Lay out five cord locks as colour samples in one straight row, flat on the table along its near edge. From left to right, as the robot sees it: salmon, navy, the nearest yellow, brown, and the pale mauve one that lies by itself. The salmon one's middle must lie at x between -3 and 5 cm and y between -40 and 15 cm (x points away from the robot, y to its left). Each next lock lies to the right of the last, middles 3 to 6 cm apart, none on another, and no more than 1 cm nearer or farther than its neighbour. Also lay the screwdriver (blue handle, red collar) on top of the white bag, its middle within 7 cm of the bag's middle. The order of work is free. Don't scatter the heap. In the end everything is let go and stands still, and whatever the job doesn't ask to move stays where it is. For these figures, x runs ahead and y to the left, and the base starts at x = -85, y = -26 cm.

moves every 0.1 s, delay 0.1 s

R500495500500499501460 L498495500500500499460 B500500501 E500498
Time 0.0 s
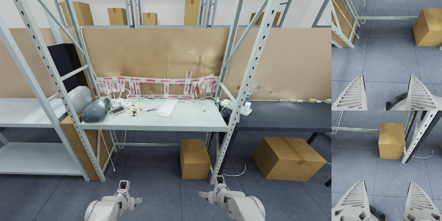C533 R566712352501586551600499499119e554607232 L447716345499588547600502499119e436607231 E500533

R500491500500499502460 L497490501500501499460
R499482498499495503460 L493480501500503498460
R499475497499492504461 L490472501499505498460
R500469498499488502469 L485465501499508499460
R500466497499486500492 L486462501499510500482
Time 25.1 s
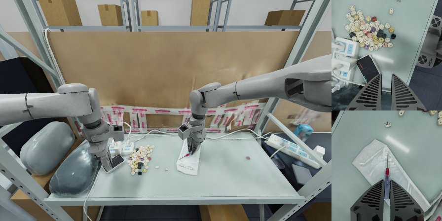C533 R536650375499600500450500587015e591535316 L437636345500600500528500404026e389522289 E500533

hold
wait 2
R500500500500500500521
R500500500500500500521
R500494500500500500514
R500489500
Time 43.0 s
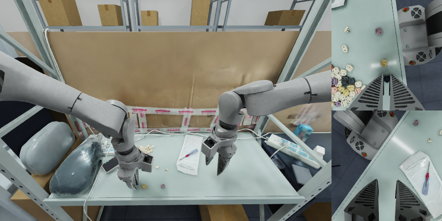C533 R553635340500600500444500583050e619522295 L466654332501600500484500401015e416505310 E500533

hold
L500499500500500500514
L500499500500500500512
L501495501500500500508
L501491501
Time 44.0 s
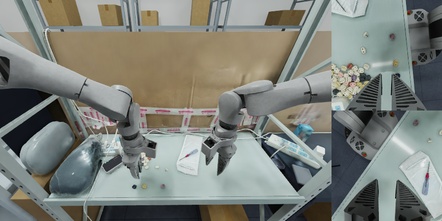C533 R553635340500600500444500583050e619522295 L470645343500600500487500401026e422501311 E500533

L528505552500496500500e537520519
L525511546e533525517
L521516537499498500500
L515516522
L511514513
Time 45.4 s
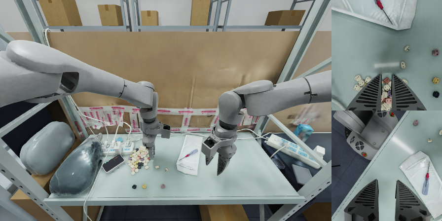C533 R553635340500600500444500583050e619522295 L483650369500600500492500400026e441511320 E500533

L498513501
L497511500
L495506501
L492503501
L490501502
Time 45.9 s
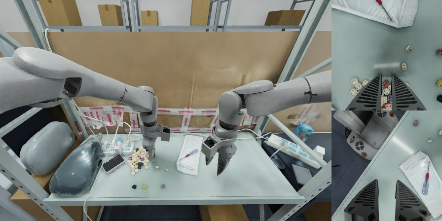C533 R553635340500600500444500583050e619522295 L483655369500600500492500400026e441514320 E500533

L491500501
L495499502
L497499502
L498499502
L498499502
L498499502
L498499502
L498499502
hold
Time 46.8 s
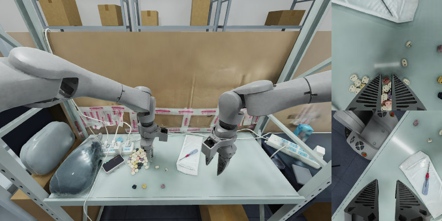C533 R553635340500600500444500583050e619522295 L480655369500600500492500400026e440514320 E500533

hold
hold
hold
hold
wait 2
L500500500500500500486
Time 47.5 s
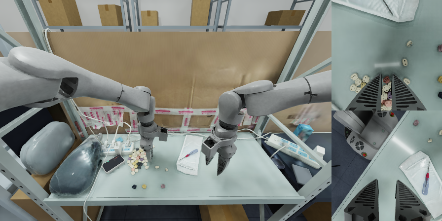C533 R553635340500600500444500583050e619522295 L480655369500600500492500400026e440514320 E500533

L500500500500500500486
L501495499500500500493
L501491498500500500494
L504481485500500500494
L507473472500499500494
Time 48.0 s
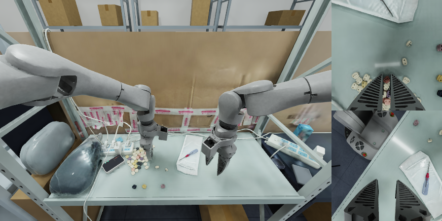C533 R553635340500600500444500583050e619522295 L480653368500600500492500400017e439512320 E500533

L512476456500499500505
L513483444
L513497437
L512506438e484515499
L508517448e492521503
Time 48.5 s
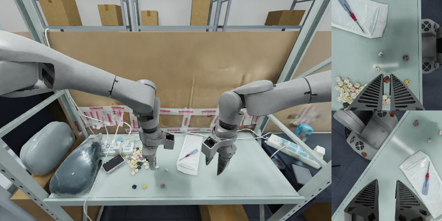C533 R553635340500600500444500583050e619522295 L487645346501600502493502400017e432506317 E500533

L504523460
L503519476
L502515485
L501511491e509497502
L501508493e510491501
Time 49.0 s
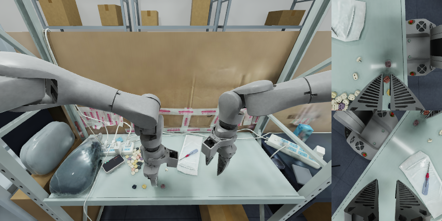C533 R553635340500600500444500583050e619522295 L488653333500600500493500400017e430514318 E500533

L504500501
L503499501
hold
L500500498
L500500498
L501500498
L501500498
hold
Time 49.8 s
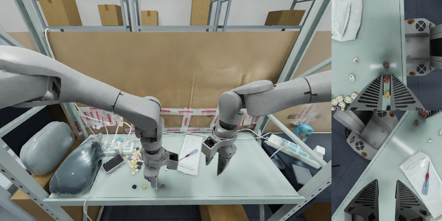C533 R553635340500600500444500583050e619522295 L489654332500600500493500400017e433512318 E500533

hold
hold
L500499500500500500514
L500499500500500500505
L500495500
L499491500e503484497
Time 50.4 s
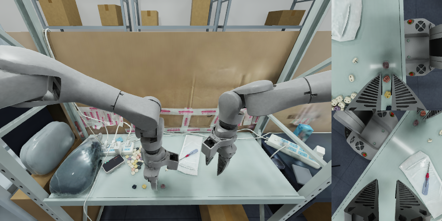C533 R553635340500600500444500583050e619522295 L489654332500600500493500400024e432511318 E500533

L489481505500498500500e495476493
L481473514501496499500
L463477523501490499500
L450484530501485500500
L445493532501483500500
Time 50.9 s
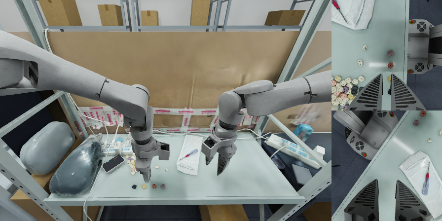C533 R553635340500600500444500583050e619522295 L478646337500600499502499400022e426504314 E500533

L445500534501483500500
L451507529501486500500
L459510525501489500500
L473511515500494500500
L484511508
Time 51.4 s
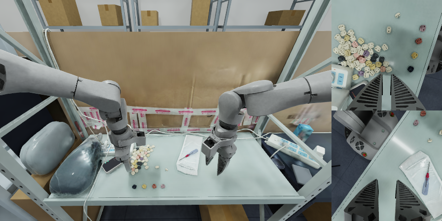C533 R553635340500600500444500583050e619522295 L455648350500600500525500403022e414504309 E500533

L493507503
L497503501
L499502500
L499502499
hold
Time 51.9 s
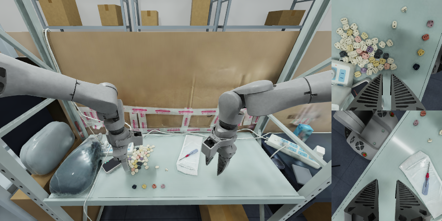C533 R553635340500600500444500583050e619522295 L453650351500600500527500404022e414505309 E500533

hold
hold
hold
L500506500
L500511500
L501512500
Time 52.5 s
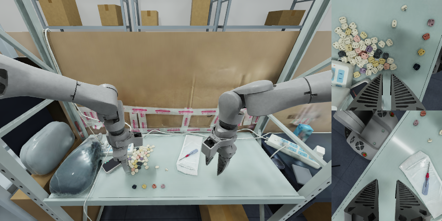C533 R553635340500600500444500583050e619522295 L453652351500600500526500404022e414506309 E500533

L501510500
L503506501
L506502503
L509500503
L509500502
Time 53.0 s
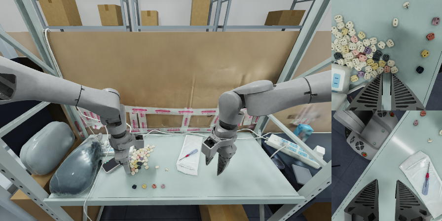C533 R553635340500600500444500583050e619522295 L454655352500600500526500403022e416509311 E500533

L507500501
L505500501
L503500500
hold
hold
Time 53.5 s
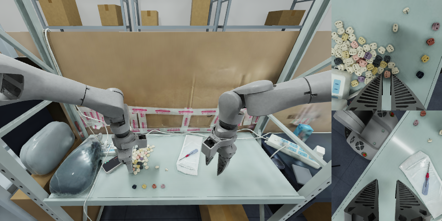C533 R553635340500600500444500583050e619522295 L457655353500600500526500403022e418509312 E500533

hold
hold
L500499499500499500488
L500499499500499500488
L500496499500500500495
L500492498
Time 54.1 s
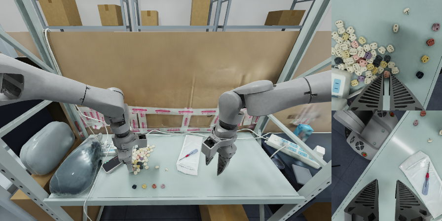C533 R553635340500600500444500583050e619522295 L457655353500600500527500404014e417509312 E500533

L497479489
L495470480
L490479465501499500505
L486491452
L488506457
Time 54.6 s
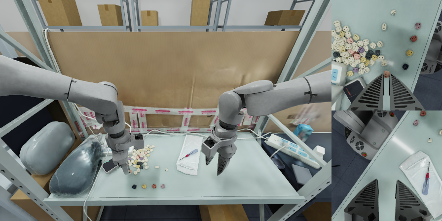C533 R553635340500600500444500583050e619522295 L454647342500600500527500404014e410504306 E500533

L492515473
L496517485
L500514490
L501510496
L500507497
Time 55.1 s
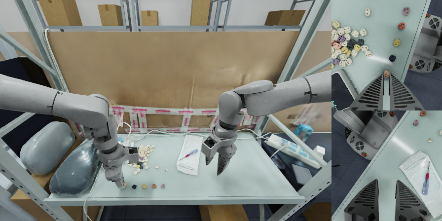C533 R553635340500600500444500583050e619522295 L451653332500600500527500404014e404508303 E500533

L500504500e504496502
L500501502e504495502
L502497504
L501498503
L501499502
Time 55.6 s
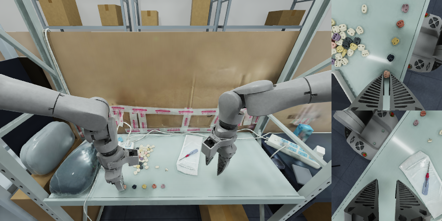C533 R553635340500600500444500583050e619522295 L451654331500600500527500404014e405508303 E500533

hold
hold
L500499500500500500540
L500500500500500500540
L500495499500500500527
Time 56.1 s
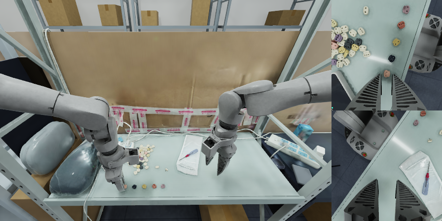C533 R553635340500600500444500583050e619522295 L451654331500600500527501404038e405507303 E500533

L500490499500500500507
L494473498
L489458498
L475457500
L464462500e477474460
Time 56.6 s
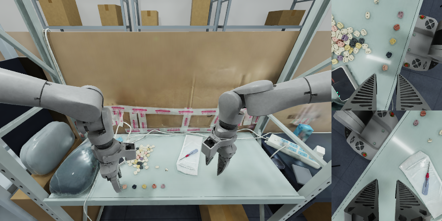C533 R553635340500600500444500583050e619522295 L449643329500600499527499404055e401501298 E500533

L469475499e482481467
L481483506
L491492505
L498496503
L500499502
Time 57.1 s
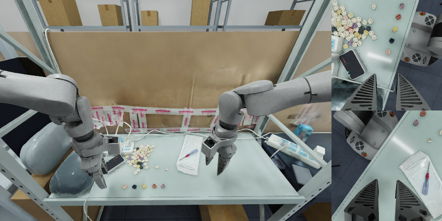C533 R553635340500600500444500583050e619522295 L437635328500600500528500404055e394495286 E500533

hold
hold
hold
hold
hold
hold
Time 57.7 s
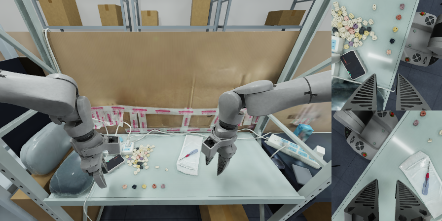C533 R553635340500600500444500583050e619522295 L437635329500600500527500404055e394495286 E500533

hold
hold
hold
hold
hold
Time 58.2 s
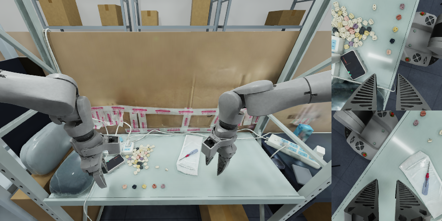C533 R553635340500600500444500583050e619522295 L437635329500600500527501404055e394495286 E500533

hold
hold
hold
hold
hold
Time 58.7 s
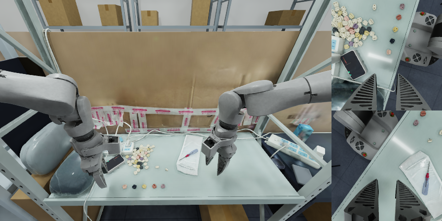C533 R553635340500600500444500583050e619522295 L437635329500600500527501404055e394495286 E500533

done
